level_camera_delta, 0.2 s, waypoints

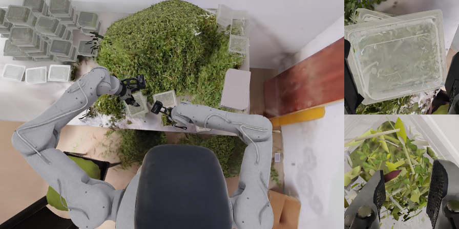R -24 1078 205, -31 94 14, 44 1 90, 37. L -193 949 269, 44 90 -5, 23 -17 -96, 74. Camera 1135, -1 98 19, 100 1 0

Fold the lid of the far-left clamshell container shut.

R509471503501500500501 L532510511500500500501
